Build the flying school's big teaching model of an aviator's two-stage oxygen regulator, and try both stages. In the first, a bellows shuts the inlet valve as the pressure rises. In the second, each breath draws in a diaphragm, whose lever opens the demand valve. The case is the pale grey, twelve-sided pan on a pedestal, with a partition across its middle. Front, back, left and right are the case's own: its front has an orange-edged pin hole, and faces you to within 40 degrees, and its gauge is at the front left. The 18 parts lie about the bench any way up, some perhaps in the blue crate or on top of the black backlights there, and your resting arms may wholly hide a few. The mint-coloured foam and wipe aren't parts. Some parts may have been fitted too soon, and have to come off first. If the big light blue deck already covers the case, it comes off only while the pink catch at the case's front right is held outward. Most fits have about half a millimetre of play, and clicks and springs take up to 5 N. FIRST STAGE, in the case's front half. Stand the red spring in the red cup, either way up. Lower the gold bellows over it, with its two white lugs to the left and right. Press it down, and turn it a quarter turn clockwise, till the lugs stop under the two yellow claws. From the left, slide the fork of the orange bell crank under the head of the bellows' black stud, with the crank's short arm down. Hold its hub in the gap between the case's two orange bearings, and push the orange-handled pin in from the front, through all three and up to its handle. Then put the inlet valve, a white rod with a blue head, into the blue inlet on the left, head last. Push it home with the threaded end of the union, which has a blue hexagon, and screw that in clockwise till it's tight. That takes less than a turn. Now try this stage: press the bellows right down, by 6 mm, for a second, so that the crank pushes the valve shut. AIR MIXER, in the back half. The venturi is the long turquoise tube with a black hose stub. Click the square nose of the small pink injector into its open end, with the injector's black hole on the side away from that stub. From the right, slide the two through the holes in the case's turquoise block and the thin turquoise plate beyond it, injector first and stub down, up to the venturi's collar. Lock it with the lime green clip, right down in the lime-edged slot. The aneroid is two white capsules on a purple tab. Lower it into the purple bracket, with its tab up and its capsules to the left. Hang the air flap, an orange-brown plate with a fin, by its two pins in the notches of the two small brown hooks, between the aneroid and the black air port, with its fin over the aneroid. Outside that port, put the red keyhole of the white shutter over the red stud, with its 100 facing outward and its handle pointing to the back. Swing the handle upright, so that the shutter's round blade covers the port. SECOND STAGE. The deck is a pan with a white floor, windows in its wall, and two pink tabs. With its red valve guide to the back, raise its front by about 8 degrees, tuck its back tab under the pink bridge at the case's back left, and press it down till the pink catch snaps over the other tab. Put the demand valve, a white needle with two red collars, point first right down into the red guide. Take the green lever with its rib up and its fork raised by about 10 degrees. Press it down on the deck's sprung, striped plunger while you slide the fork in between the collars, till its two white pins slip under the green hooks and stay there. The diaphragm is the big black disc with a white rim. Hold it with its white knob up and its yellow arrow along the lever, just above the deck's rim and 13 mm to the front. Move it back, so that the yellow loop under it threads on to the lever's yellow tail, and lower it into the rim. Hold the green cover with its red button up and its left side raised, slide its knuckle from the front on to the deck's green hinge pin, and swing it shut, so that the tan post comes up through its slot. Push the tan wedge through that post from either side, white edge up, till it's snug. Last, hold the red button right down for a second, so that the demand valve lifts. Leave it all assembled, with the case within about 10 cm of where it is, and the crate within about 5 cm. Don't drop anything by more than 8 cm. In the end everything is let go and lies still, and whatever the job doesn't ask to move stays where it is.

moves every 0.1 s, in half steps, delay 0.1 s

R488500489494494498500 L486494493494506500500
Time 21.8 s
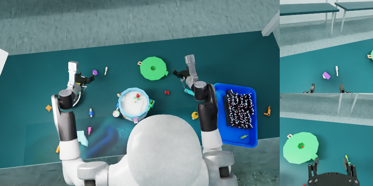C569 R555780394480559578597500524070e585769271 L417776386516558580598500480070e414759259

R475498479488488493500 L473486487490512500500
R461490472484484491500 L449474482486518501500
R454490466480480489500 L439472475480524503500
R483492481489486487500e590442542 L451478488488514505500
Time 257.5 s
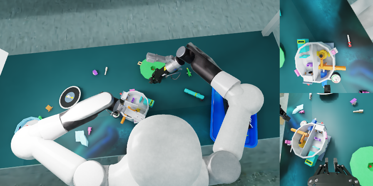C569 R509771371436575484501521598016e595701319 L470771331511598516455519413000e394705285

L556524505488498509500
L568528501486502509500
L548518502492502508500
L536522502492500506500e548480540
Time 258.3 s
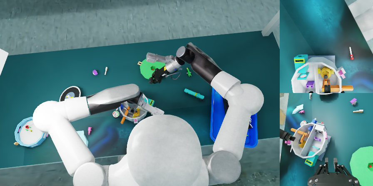C569 R509771371436575484501521598016e595701319 L487781332502600502455502411000e414700305

L508516498e518476511
L504518500e514468509
L498512508
L500512504
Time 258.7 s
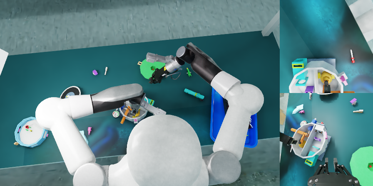C569 R509771371436575484501521598016e595701319 L489784332501600501455501410000e417698307

L502514502
L502516500e514482507
L502512500e514474507
L498502506
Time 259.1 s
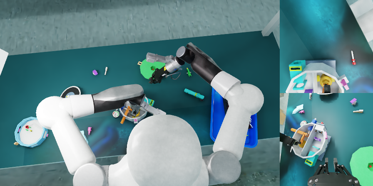C569 R509771371436575484501521598016e595701319 L489787331501600500456501410000e418697308

L500498504
L502498504
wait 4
L498508502498502500500
L498514504498504500500
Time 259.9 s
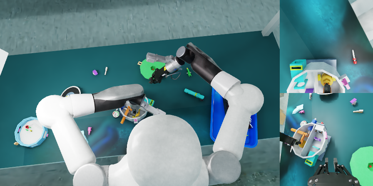C569 R509771371436575484501521598016e595701319 L489787332501600501455501411000e419695308

L496514502
L496514500e508490504
L498514500e510488504
L496512502
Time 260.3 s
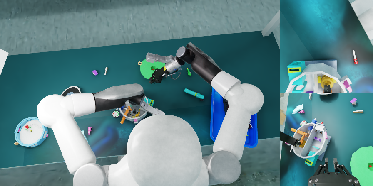C569 R509771371436575484501521598016e595701319 L489790332502600500454501411000e419695309

L498514500
L498512498
L498506500
L498504500
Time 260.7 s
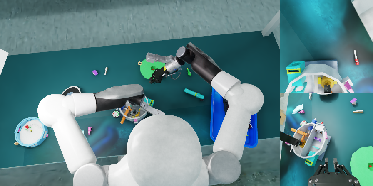C569 R509771371436575484501521598016e595701319 L489791333501600500454501411000e420695309

L496504498
L496504498
L496504498
L498504498
hold
hold
hold
hold
hold
hold
hold
hold
hold
hold
L500502500
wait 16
L500494500
L500484500
L500470500
L502462500
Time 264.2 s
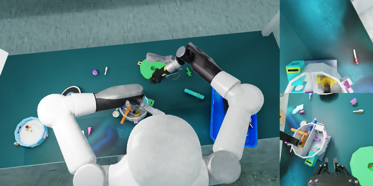C569 R509771371436575484501521598016e595701319 L488790333501600500454500411000e420693308

L488446499502508500500
L474430499502514498500e473438473
L452452498500520496538e460444462
L434480495498524496538
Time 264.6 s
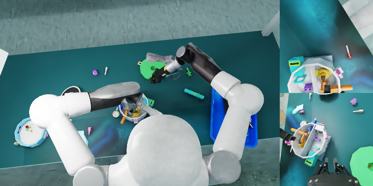C569 R509771371436575484501521598016e595701319 L484781331502600499447500415004e416686305

L438492491498520498529
L440492491498522498510
L436494489496526500500
L442494491496520500500e476472467
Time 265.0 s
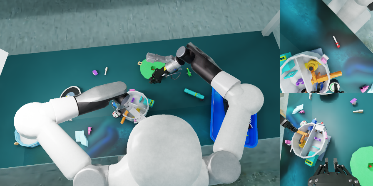C569 R509771371436575484501521598016e595701319 L471780328502600495432498426037e406682297

L444494491496520500500e481470469
L434492493496526502500
L446494493496520502500
L446496493494520504500
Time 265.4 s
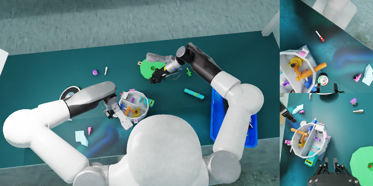C569 R509771371436575484501521598016e595701319 L458780325501600490421495439038e401679290

L436496491494526504500
L450496496496518504500
L450502496494518504500
L438510493492526506500
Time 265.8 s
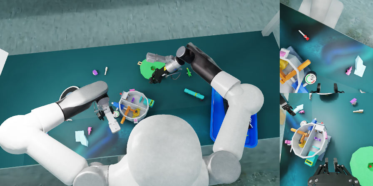C569 R509771371436575484501521598016e595701319 L447780323496599485412489454038e397680286

L450508494494518504500
L454514494494518504500
L442522491492524506500
L452520492492518506500
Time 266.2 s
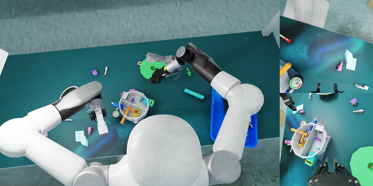C569 R509771371436575484501521598016e595701319 L435784321489597481406484470038e395681284

L454526492492518506500
L448534492490522508500
L456532492490518506500
L468532495494512504500e496526502
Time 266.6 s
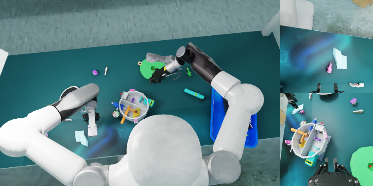C569 R509771371436575484501521598016e595701319 L425790318481595475404477486038e395684284

L476534495496510502500e494530500
L482530495498508502500
L488524499498506500500
L496512502
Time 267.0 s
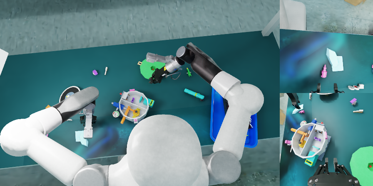C569 R509771371436575484501521598016e595701319 L419797316477594474404474493038e394689285

L500510504
L502512504
L500512504
L502512504e496516498
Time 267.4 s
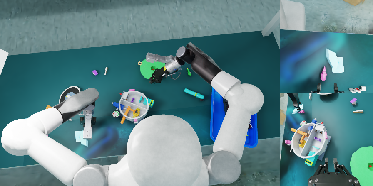C569 R509771371436575484501521598016e595701319 L418800316477593473403475494038e394690286

L502512504e496518498
L500512504
L500510506
L504504506
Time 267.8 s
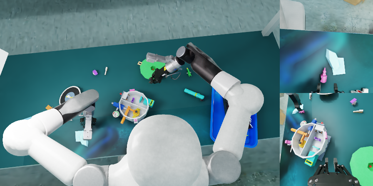C569 R509771371436575484501521598016e595701319 L417803315477593473403474495038e394693285

L506498508
L506496508
L504496508
L504496508
L504496508
L502496506
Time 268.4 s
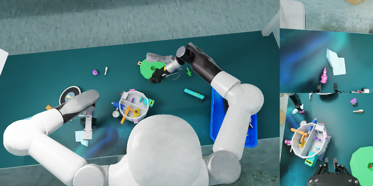C569 R509771371436575484501521598016e595701319 L418803315477594473403475494038e394693286

L502498504
hold
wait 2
L502504500500504494500
L502510498501508486500
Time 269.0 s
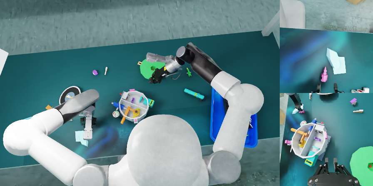C569 R509771371436575484501521598016e595701319 L418803316478594474403476495038e393694285

L498518492499510476500
L498522490497512470500
L496522490497508476500
L496520490497506484500e487528477
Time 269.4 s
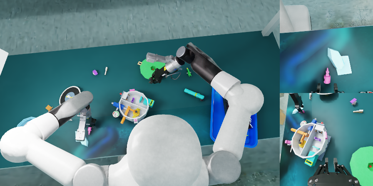C569 R509771371436575484501521598016e595701319 L419807315493597475400493504038e390696280

L498516492498504490500e491520486
L500516492
L498514494
L498514494
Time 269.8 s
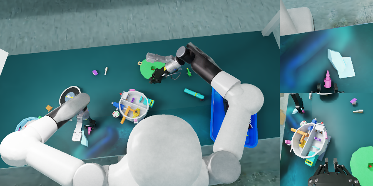C569 R509771371436575484501521598016e595701319 L419810314498597474400500507038e389700277

L498516494
L498514496
L500508496500500500462
L500502498500500500462
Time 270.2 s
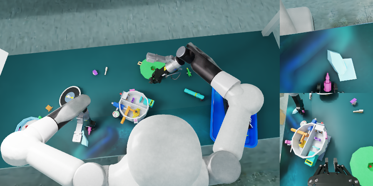C569 R509771371436575484501521598016e595701319 L418812314498597474400500506031e389701278

L500500498500500500476
L500500498500500500482
L500500498500500500482
L500500500500500500482
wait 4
R524506495504504502524 L500478500
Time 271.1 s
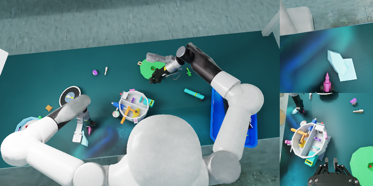C569 R509771371436575484501521598016e596701318 L418812313498597474400500506019e389700277

R549512490506508504524 L500456500
R569516487506512506515 L498450502
R571518485506514506500 L498454500
R561516487504512504500 L500466500
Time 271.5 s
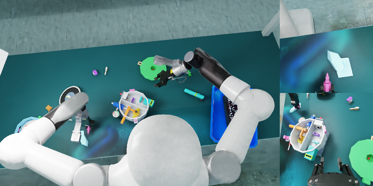C569 R518773370432573492507517598039e606702313 L419804313498597474400500506019e387698275

R559516487504512504500 L500484502
R565518485506512506500 L498496500
R573522483506514506500
R573522483506514504500
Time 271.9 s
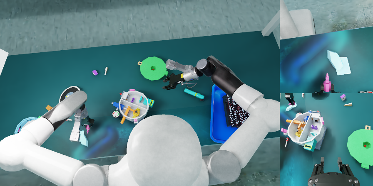C569 R531776367429570501515513598039e618704303 L419801314498597475400500506019e387696274

R573522481506514504500e549520438
R571522483504514506500e545520438
R571520483504514508500
R573520483506514506500
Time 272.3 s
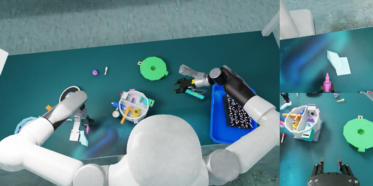C569 R545780364427567511523510597039e627706291 L418801314498597475400500506019e387696274

R573520483506514504500
R571522481506514504500
R571522483506514506500
R573524481504514506500
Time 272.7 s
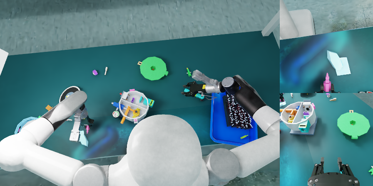C569 R559783361425563522532505595039e633707281 L418801314498597474400500506019e387696274

R575524483504516504500
R575522483506516504500
R573522483506516504500
R575524481504516504500
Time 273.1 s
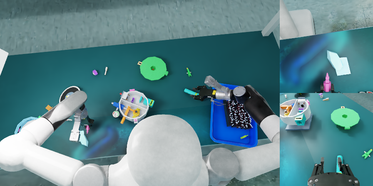C569 R573787359425558532541502591039e636706272 L418801314498597474400500506019e387696274

R575524481504514506500
R573524483504514504500
R545518488502508502500
R534522492502508502500
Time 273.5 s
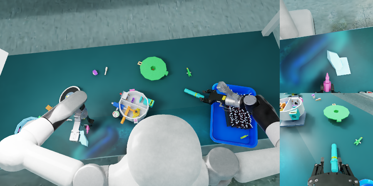C569 R586790356426554541549501587039e637706267 L418801314498597474400500506019e387696274

R534526494502508502500
R534530492502508502500
R526524495502506502500
R516518495
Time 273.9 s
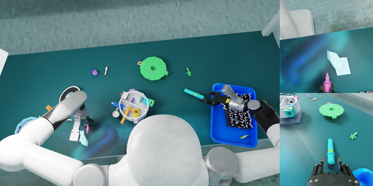C569 R592794355427551546554500584039e637706267 L418801314498597474400500506019e387696274

R502516498
R494516502
R494518502
R494516502
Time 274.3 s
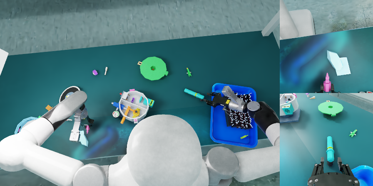C569 R593797355428551547554500584039e637707269 L418801314498597474400500506019e387696274

R494516502
R494516502
R496514502
R498508500
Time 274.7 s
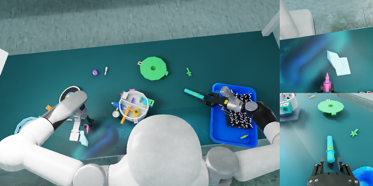C569 R591800356428551547554500584039e636709271 L418801314498597474400500506019e387696274

hold
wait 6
R496510506
R490518510
R490514506
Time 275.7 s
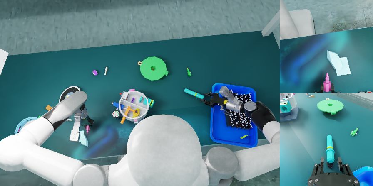C569 R591802357428551547554500584039e636709272 L418801314498597474400500506019e387696274

R490510506
R492510508
R488510505
R494506504
